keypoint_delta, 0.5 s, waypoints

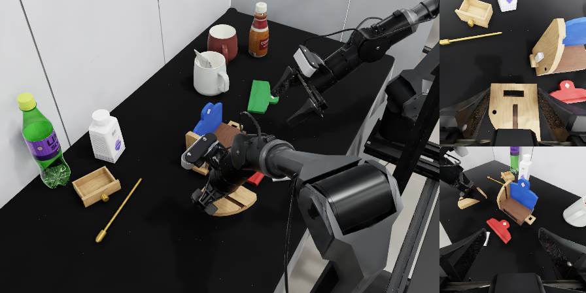R 148 653 763, -76 62 -19, -24 1 97, 99. L -13 718 570, -32 89 34, 61 -8 79, 86. Camera 787, 0 72 70, 100 0 0

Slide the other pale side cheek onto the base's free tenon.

R502533461477471496455411492 L500474541508493485591519539
